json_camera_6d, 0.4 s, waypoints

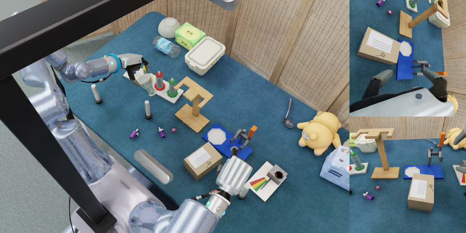R 174 140 1088, -2 -28 96, 51 -83 -23, 59, tips 4 60 133, 5 139 141, -7 87 84, -25 86 81, -44 91 80. L -126 -149 1282, 45 70 55, 44 -71 55, 64, tips -1 53 138, 0 137 146, 11 83 87, 29 84 82, 48 90 80. Camera 1196, 0 -51 -86
{"right": {"position": [0.174, 0.140, 1.088], "rotation": [-0.857, -0.489, -0.164, 0.515, -0.826, -0.230], "gripper": 0.059, "thumb": [0.004, 0.060, 0.133], "index": [0.005, 0.139, 0.141], "middle": [-0.007, 0.087, 0.084], "ring": [-0.025, 0.086, 0.081], "little": [-0.044, 0.091, 0.080]}, "left": {"position": [-0.126, -0.149, 1.282], "rotation": [-0.775, 0.004, 0.632, 0.443, -0.710, 0.547], "gripper": 0.064, "thumb": [-0.001, 0.053, 0.138], "index": [0.000, 0.137, 0.146], "middle": [0.011, 0.083, 0.087], "ring": [0.029, 0.084, 0.082], "little": [0.048, 0.090, 0.080]}}

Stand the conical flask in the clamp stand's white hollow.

{"right": {"position": [0.174, 0.140, 1.088], "rotation": [-0.857, -0.489, -0.164, 0.515, -0.826, -0.230], "gripper": 0.057, "thumb": [0.004, 0.060, 0.133], "index": [0.005, 0.139, 0.141], "middle": [-0.007, 0.087, 0.084], "ring": [-0.025, 0.086, 0.081], "little": [-0.044, 0.091, 0.080]}, "left": {"position": [-0.024, -0.035, 1.221], "rotation": [-0.573, 0.315, 0.757, 0.483, -0.616, 0.622], "gripper": 0.018, "thumb": [-0.001, 0.053, 0.138], "index": [0.000, 0.136, 0.146], "middle": [0.011, 0.083, 0.087], "ring": [0.029, 0.084, 0.082], "little": [0.048, 0.090, 0.080]}}
